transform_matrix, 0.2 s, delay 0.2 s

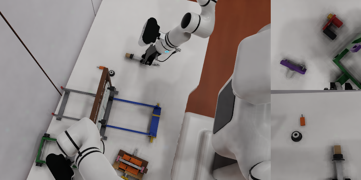R 340 -234 21, 46 0 -89, 0 -100 0, 16. L 401 185 30, 3 0 -100, 80 -60 3, 22. Camera 227 260 949, 11 -36 -93, -96 -29 0
right matrix: 0.890 -0.002 0.456 0.340 0.000 -1.000 -0.005 -0.234 0.456 0.004 -0.890 0.021; gripper: 0.016
left matrix: 0.599 0.800 0.032 0.401 0.801 -0.599 -0.004 0.185 0.016 0.028 -0.999 0.030; gripper: 0.022

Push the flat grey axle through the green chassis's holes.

right matrix: 0.891 0.003 0.454 0.340 0.004 -1.000 -0.002 -0.233 0.454 0.003 -0.891 0.015
left matrix: 0.601 0.799 0.030 0.401 0.799 -0.601 0.002 0.187 0.019 0.023 -1.000 0.023; gripper: 0.023
